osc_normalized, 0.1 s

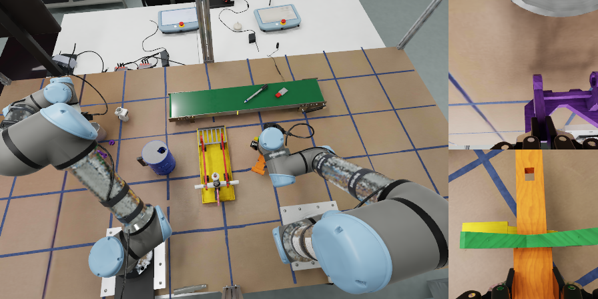R 367 -227 67, 24 -14 -96, -51 -86 0, 38. L 453 594 96, -70 0 -71, 0 -100 1, 10. Camera -36 -11 1019, 42 -3 -91, -11 -99 -2

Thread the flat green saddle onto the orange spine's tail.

[0.009, -0.004, -0.003, 0.014, 0.008, -0.063, 1.00, 0.000, 0.000, 0.000, 0.000, 0.000, 0.000, 1.00]
